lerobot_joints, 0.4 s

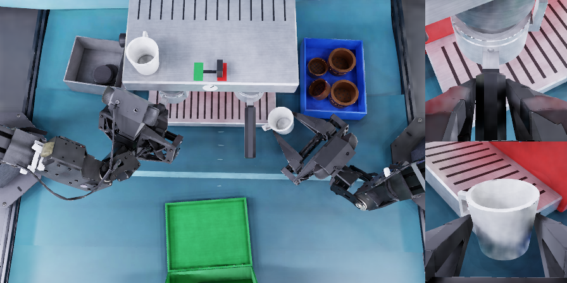R joints 22 25 61 -111 76 163, 72 -139 59, 70 69 -19, 71 -67 22, 46. L joints -14 5 42 72 59 -128, 83 114 101, 75 -35 -56, -43 -90 -1, 20. Camera -173 -2 801, 27 1 -96, 2 -100 -1
{"right_j1.pos": 22.2, "right_j2.pos": 24.6, "right_j3.pos": 61.2, "right_j4.pos": -110.7, "right_j5.pos": 76.0, "right_j6.pos": 163.0, "right_grip.pos": 68, "left_j1.pos": -14.3, "left_j2.pos": 5.4, "left_j3.pos": 41.9, "left_j4.pos": 71.6, "left_j5.pos": 59.2, "left_j6.pos": -128.1, "left_grip.pos": 29}

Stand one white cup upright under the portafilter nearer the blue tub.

{"right_j1.pos": 22.5, "right_j2.pos": 28.0, "right_j3.pos": 61.2, "right_j4.pos": -113.4, "right_j5.pos": 80.5, "right_j6.pos": 169.7, "right_grip.pos": 0, "left_j1.pos": -14.3, "left_j2.pos": 5.4, "left_j3.pos": 41.9, "left_j4.pos": 71.6, "left_j5.pos": 59.2, "left_j6.pos": -128.1, "left_grip.pos": 0}
